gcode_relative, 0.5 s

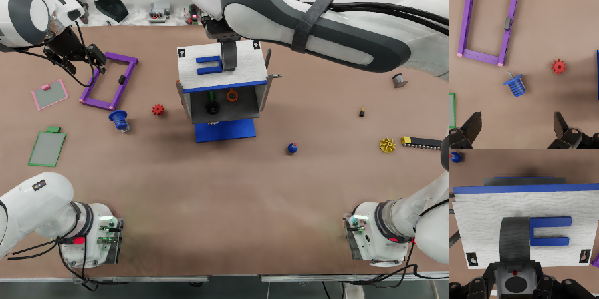R 448 15 463, 25 3 -97, -13 99 0, 49. L 436 452 333, 0 0 -100, 1 -100 0, 86. Camera -51 23 935, 35 0 -94, 0 -100 -1

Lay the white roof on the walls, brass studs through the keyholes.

T1 G91 G1 X-0.3 Y-0.1 Z0.4 A0.0 B0.0 C0.0 S8.2
